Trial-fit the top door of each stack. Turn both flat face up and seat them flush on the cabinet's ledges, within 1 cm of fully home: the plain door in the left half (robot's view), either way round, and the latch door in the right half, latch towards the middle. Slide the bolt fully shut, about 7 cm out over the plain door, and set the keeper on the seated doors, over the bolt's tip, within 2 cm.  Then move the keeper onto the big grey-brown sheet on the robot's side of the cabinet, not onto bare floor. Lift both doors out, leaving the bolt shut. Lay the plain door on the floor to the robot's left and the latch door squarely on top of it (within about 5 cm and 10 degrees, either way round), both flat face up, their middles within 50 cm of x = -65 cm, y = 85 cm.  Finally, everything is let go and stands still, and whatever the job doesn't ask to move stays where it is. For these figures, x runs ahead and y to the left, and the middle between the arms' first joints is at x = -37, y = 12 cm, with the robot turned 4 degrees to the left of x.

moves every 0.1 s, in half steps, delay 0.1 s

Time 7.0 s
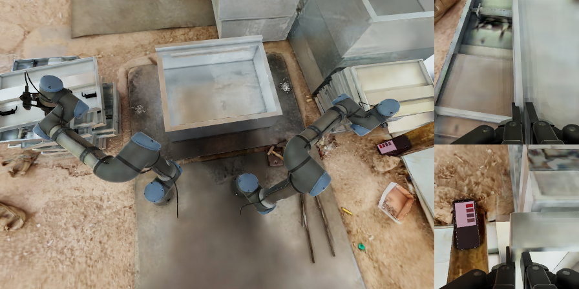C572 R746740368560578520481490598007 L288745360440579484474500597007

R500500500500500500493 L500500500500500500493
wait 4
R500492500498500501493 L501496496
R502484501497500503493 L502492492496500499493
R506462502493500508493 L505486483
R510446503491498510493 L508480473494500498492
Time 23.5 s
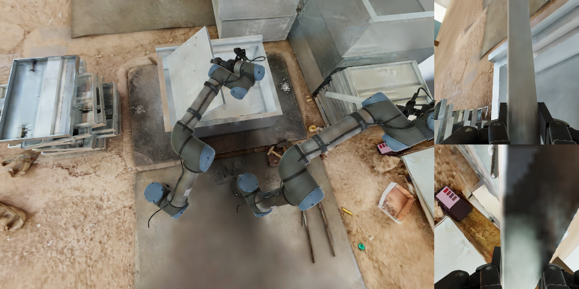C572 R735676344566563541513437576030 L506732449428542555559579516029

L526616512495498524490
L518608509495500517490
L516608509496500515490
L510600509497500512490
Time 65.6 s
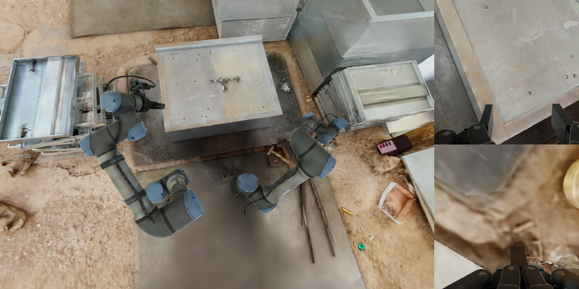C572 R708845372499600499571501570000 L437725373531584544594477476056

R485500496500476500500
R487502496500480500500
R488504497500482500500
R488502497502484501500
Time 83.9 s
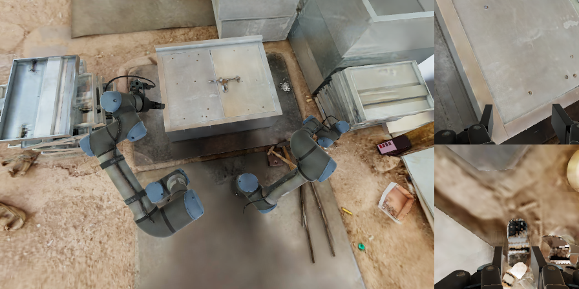C572 R710842368504600504565495576028 L437725373531584544594477476056

R500508500
R500508500
R500508500
R500508500
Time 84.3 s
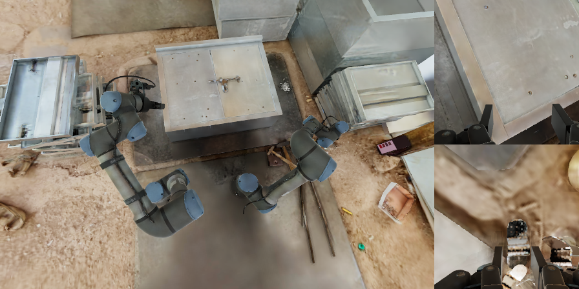C572 R710843368504600504565495576028 L437725373531584544594477476056

R500508500
R498508499
R498508499
R500508500
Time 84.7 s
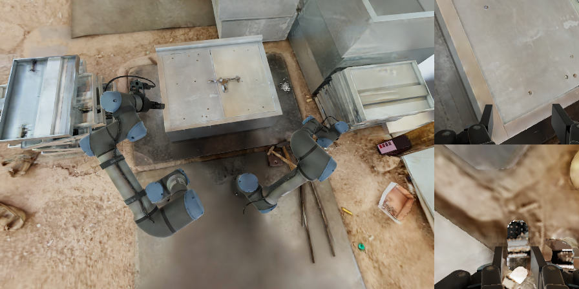C572 R710844368504600504565495576028 L437725373531584544594477476056

R500506500
hold
hold
hold
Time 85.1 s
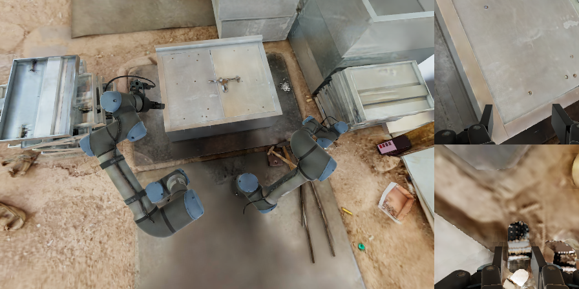C572 R710844368504600504565495576028 L437725373531584544594477476056

R500500500500500500472
R500500500500500500472
R500500500500500500474
R500500500500500500480
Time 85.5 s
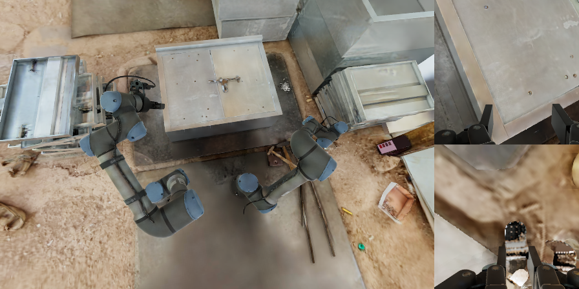C572 R710844368504600504565495576021 L437725373531584544594477476056

R500500500500500500480
R500500500500500500480
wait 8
R498498501
R498496501
R491492504
R486488504
R476480505
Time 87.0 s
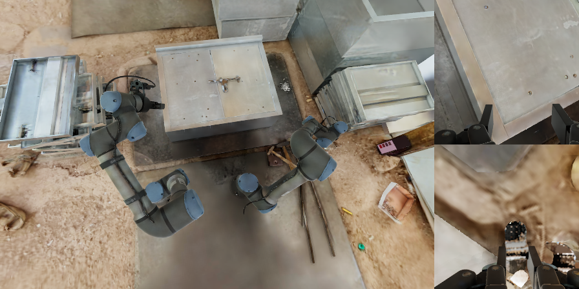C572 R710844369504600504565495576021 L437725373531584544594477476056

R468476503
R460456503
R456444502
R454420509500502500490
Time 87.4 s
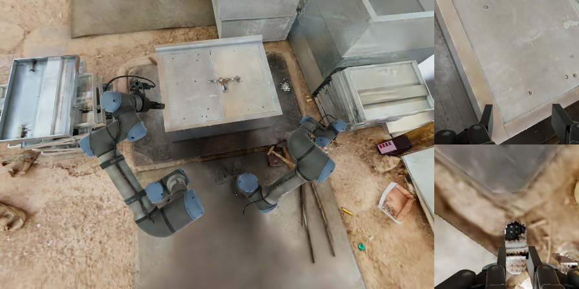C572 R703839369504600504565495576021 L437725373531584544594477476056

R451408519500504500490
R446390534502508501490
R444382548502510501490
R442376558502510501490
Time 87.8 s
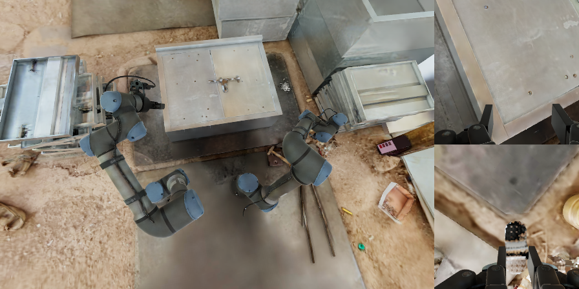C572 R694822373503600504568495573021 L437725373531584544594477476056

R440376562500510500490
R440374562500510500490
R442374562502512501490
R442374562502510501490
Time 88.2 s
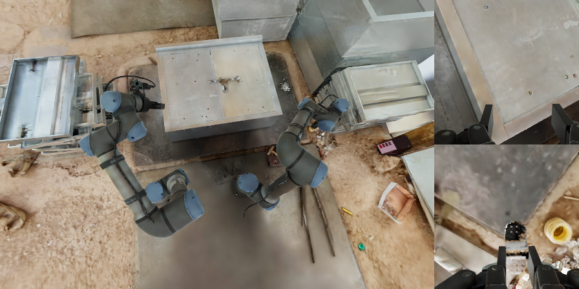C572 R683800384503600503573496569021 L437725373531584544594477476056

R442374564501510502490
R436380563499510502490
R432384562502512501490
R415404556502512501490
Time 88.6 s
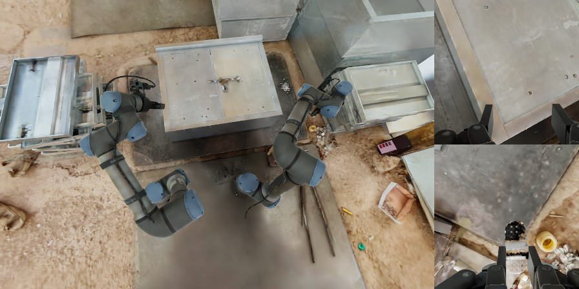C572 R672778396502600504577496564021 L437725373531584544594477476056

R405420554502512501490
R382448547499512502490
R372462546502512501490
R361474541502514501490
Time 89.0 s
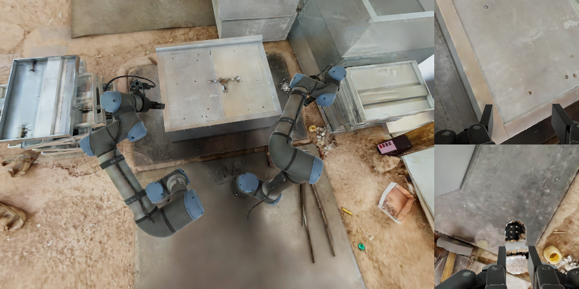C572 R654765405502600504582496557021 L437725373531584544594477476056

R359478540502514501490
R357480540499514502490
R357482540499512502490
R357480542499512502490
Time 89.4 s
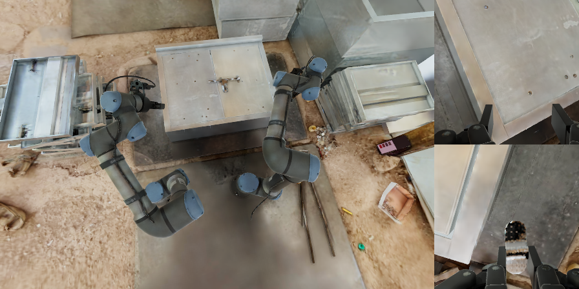C572 R628761413501600504586497550021 L437725373531584544594477476056

R357480540502512501490
R359480540502514501490
R359480540502514501490
R359480542501514502490
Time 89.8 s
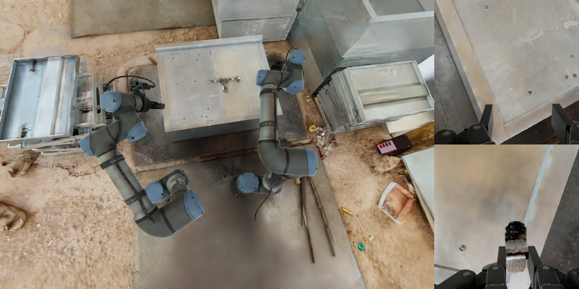C572 R602758421501600505590497543021 L437725373531584544594477476056

R359480542499512502490
R359484542499512502490
R357486542499512502490
R357496540502512501490
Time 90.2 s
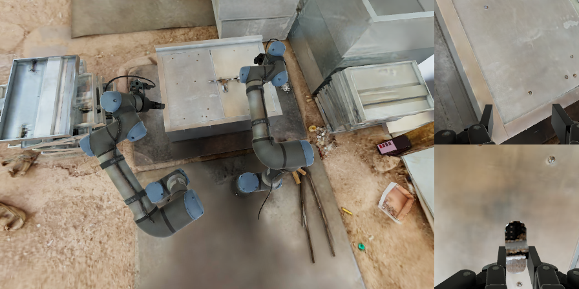C572 R576755428500600505593498535021 L437725373531584544594477476056

R358502538502512501490
R358514536502510501490
R356520535499510502490
R357526533499510502490
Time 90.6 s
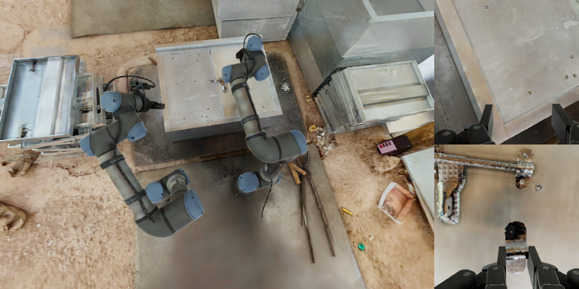C572 R550756435500600506596499529021 L437725373531584544594477476056

R357526533499510502490
R357528533502510501490
R357528533502508501490
R373526530500508500490
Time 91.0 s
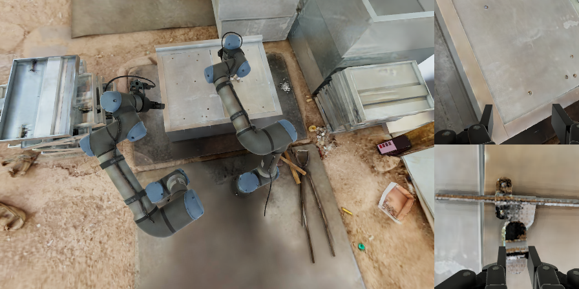C572 R524761441499600506597499523021 L437725373531584544594477476056

R386524527499508502490
R420518518500506500490
R442512512
R475504507
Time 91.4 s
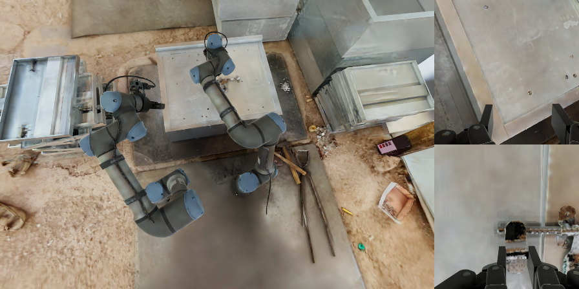C572 R505765445499600506598500518021 L437725373531584544594477476056

R489502503
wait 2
R501506502
R501514502
R501524504
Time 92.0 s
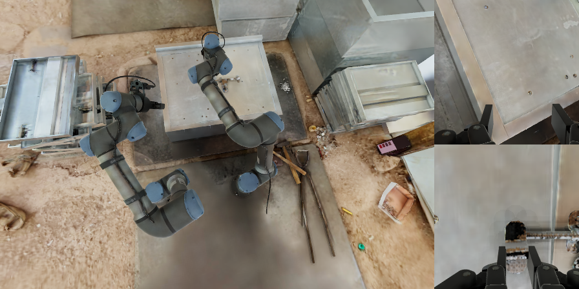C572 R502765446499600506598500518021 L437725373531584544594477476056

R502530507
R502528507
R502524507
R501514502
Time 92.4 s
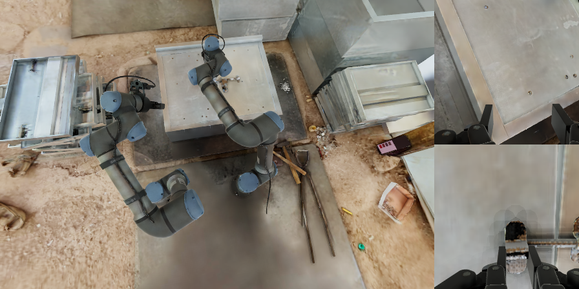C572 R503770447499600506598500518021 L437725373531584544594477476056

R501506502
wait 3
R500502500
R500504500
R500506500
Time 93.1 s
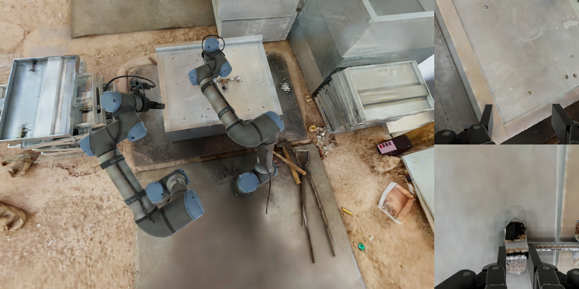C572 R503771447499600506598500518021 L437725373531584544594477476056

R500506500
R500506500
R500506500
R500506500
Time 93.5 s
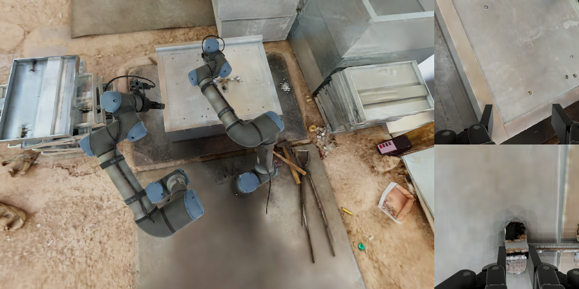C572 R503772447499600506598500518021 L437725373531584544594477476056

R500506500
R499506502
R499506502
R500508500
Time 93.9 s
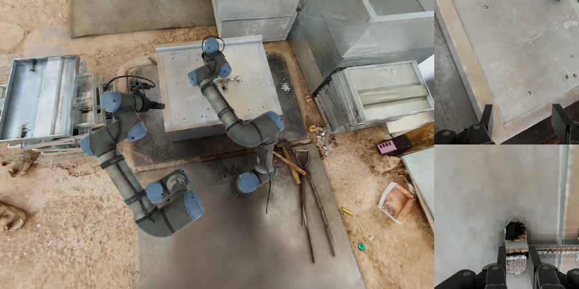C572 R503773447499600506598500518021 L437725373531584544594477476056

R500500500
hold
hold
hold
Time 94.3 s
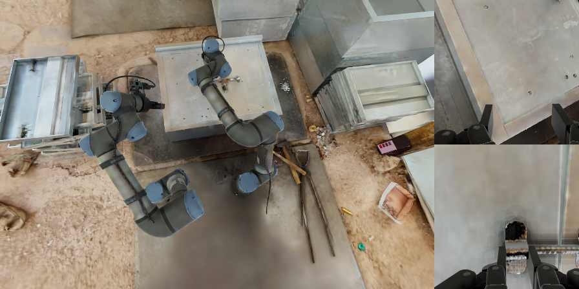C572 R503773447499600506598500518021 L437725373531584544594477476056

R500498500500500500515
R500498500500500500515
R500494500500500500515
R501492498500500500507
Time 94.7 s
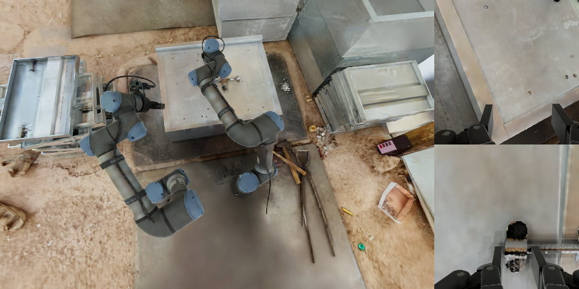C572 R503773447499600506598500518032 L437725373531584544594477476056

R500492500
hold
hold
hold
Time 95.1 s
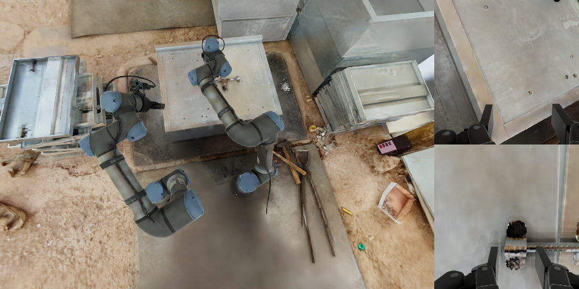C572 R503772447499600506598500518036 L437725373531584544594477476056

hold
R501490498 L500500500500500500480
R501480498 L500500500500500500480
R514464502501492498491 L508506509500498500480
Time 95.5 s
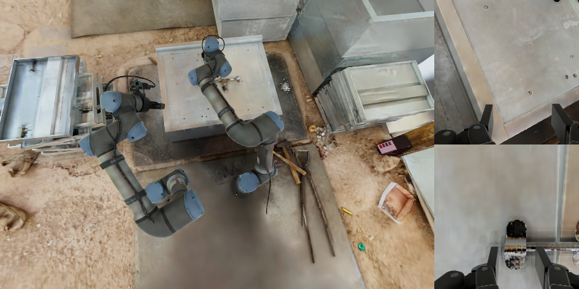C572 R503771447499600506598499518036 L437725373531584544594477476048

R527454506499484498491 L516510517
R561452512497468495492 L539522538499494504500
R583456516496458493500 L553530555498490506500
R611466520496442491500 L576544576496486507500
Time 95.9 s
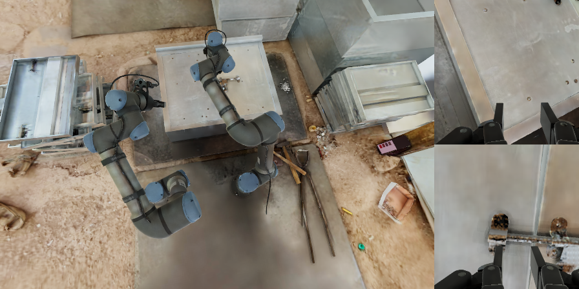C572 R510763449501600505595498531027 L441728378529585544595479478036

R622472523495436488500 L583550589495484509500
R633478524495432488500 L593554596495484509500
R633478524495432488500 L591552595497484510500
R633480524495430488500 L593550596498484508500
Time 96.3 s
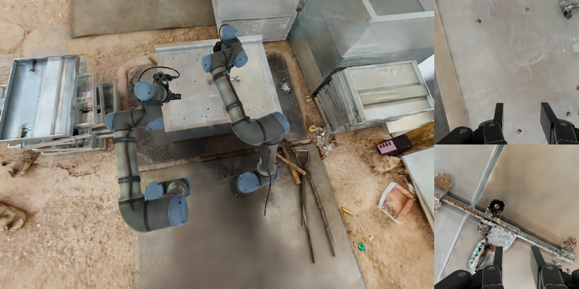C572 R532758453506600503575493566027 L456737394520587545598483488036

R633480524494430486500 L593550596497484510500
R632478526494432486500 L593550596497482510500
R632478526495432488500 L591552595497482510500
R630478525495432488500 L591552595497482510500
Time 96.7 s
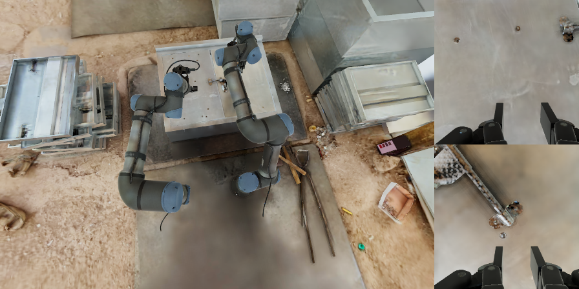C572 R556754457513599504538491592027 L473746411510589545599489499036

R631478523495432488500 L593552596497484510500
R619480522495438488500 L593550596497484510500
R605484520495446490500 L592552598497484510500
R573488515498462493500 L581546586498484508500
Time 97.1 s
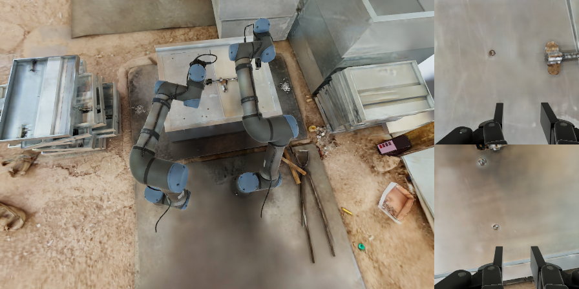C572 R579750461518598507497493600027 L490755429500590544599495510036

R551492511499474496500 L572544575498486508500
R524496505501488498500 L551530552498490506500
R510496501 L537522538499494504500
L516510517
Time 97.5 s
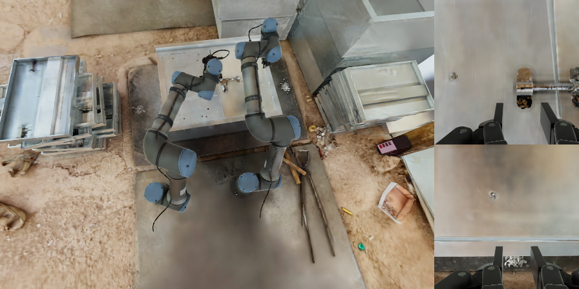C572 R588749463519598509482494598027 L502762441493590542598500518036

L507506506
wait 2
L499506502
L499510504
L499520510500504500500
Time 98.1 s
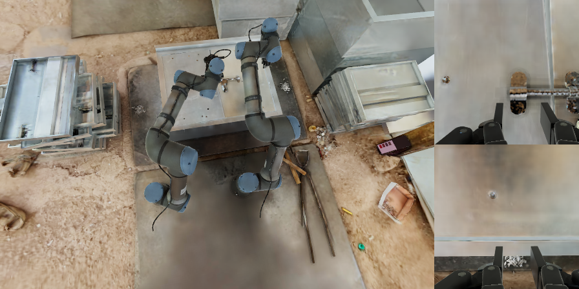C572 R588749463519598509482494598027 L503763443492590542598500518036

L497528512500506500500
L496534513500508500500
L496534513500506500500
L499526512
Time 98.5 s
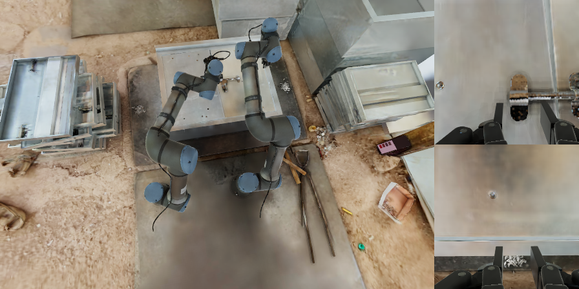C572 R588749463519598510482494598027 L503768445494590543599500515036

L497520510498502501500
L498510506
L499506504
hold
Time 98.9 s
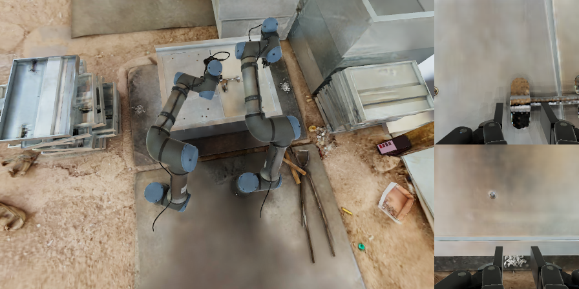C572 R588749463519598510482494598027 L503771446494591542599501514036

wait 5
L499504502
L499504502
L499506502
L499506502
L499508502
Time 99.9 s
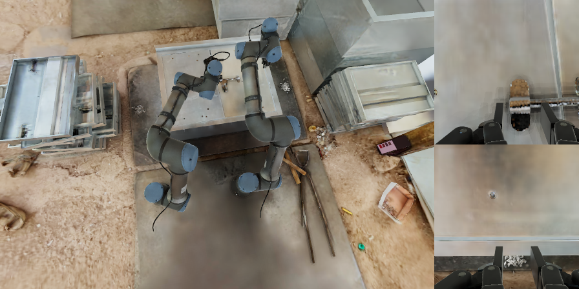C572 R588749463519598510482494598027 L503771447494591542599501514036

L499506502
L499506502
L498506501
L497508503
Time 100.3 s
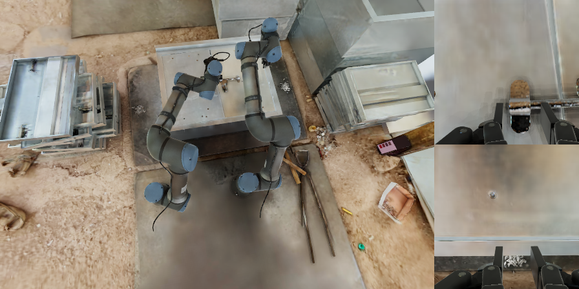C572 R588749463519598510482494598027 L503772447494591542599501514036

L499508502
L499508502
L499506502
L499506502
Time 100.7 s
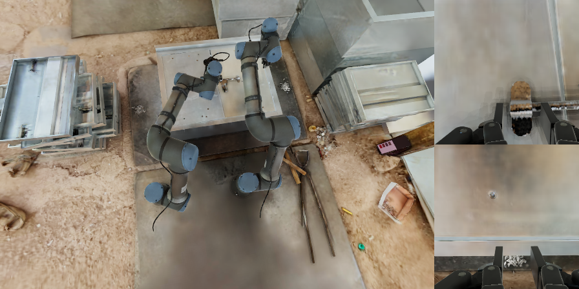C572 R588749463519598510482494598027 L502773447494591542599501514036

L499506502
L499506502
L499506502
L500500500
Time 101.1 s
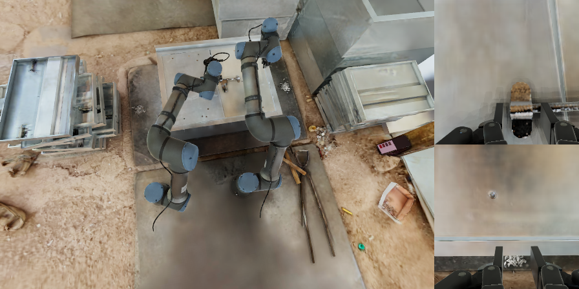C572 R588749463519598510482494598027 L502774448494591542599501514036

hold
L501498498
hold
hold
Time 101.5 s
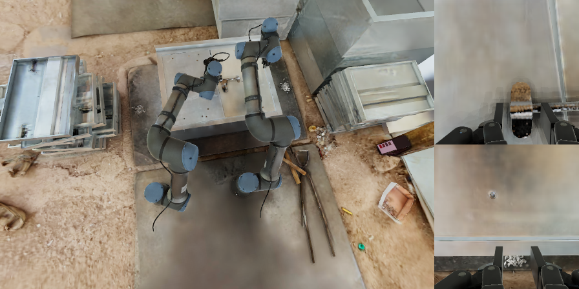C572 R588749463519598510482494598027 L502774448494591542599501514036

L501498498
L501498498500500500463
L501498498500500500463
L500496500500500500464
L500498500500500500479
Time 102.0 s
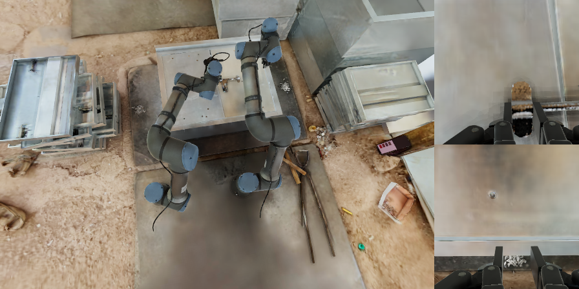C572 R588749463519598510482494598027 L502774448494591542599501513021

L500498500500500500479
L500500500502500501479
hold
hold
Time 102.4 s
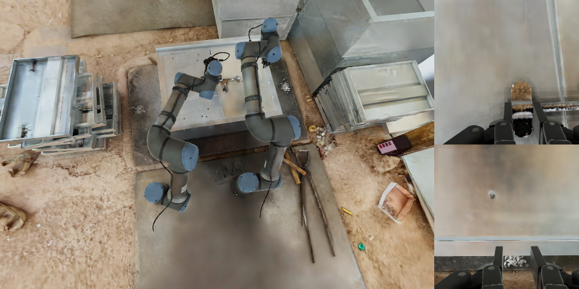C572 R588749463519598510482494598027 L502773448493591542599501513021

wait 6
L500488500
L500478500
L496458491
L495446482
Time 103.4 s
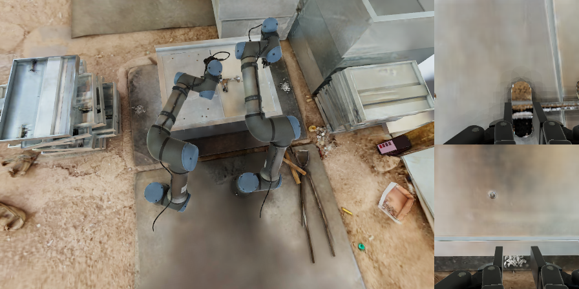C572 R588749463519598510482494598027 L502771447493590542599501513021

L485442450498498499490
L479450427
L468470387496494499490
L465486369498494499490
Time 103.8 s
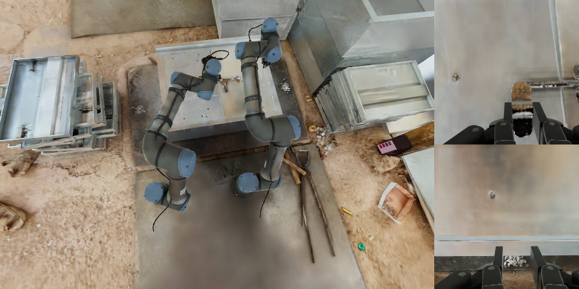C572 R588749463519598510482494598027 L499762438493591542599501515021

L459498353498494499490
L459498355498494499490
L458500352496494499490
L459498353496494499490
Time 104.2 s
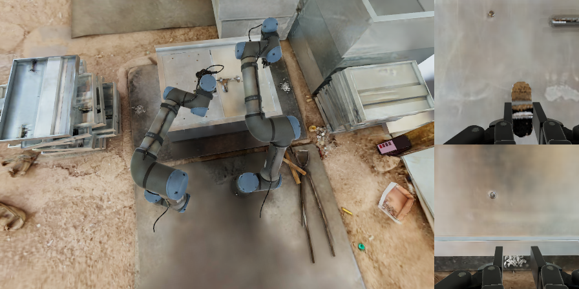C572 R588749463519598510482494598027 L492761412492591540598501518021

R494502500 L460498351498494499490
R486502498 L459498353498494499490
R464508494 L458500350498494499490
R446510491 L458500352496494499490
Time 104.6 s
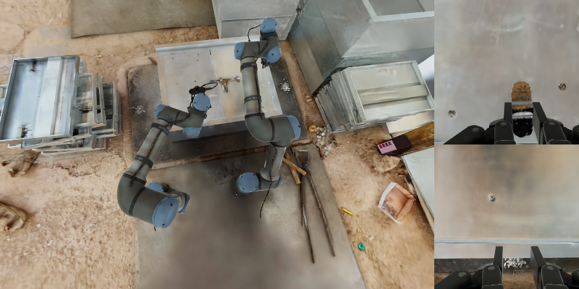C572 R586750463519598509482494598027 L484760384491592538598501522021

R422518488 L463506354498494499490
R411518484 L467512357498492499490
R401522482 L484532362498490499490
R399520483 L496548370498488499490
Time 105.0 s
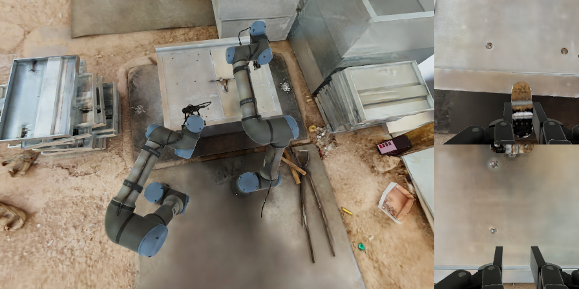C572 R572753460519598509482494598027 L478761358490592537597500526021

R399522483 L516574380498486499490
R399522483 L525588384500484500490
R399522481 L534600389500482500490
R399522483 L536600390500482500490
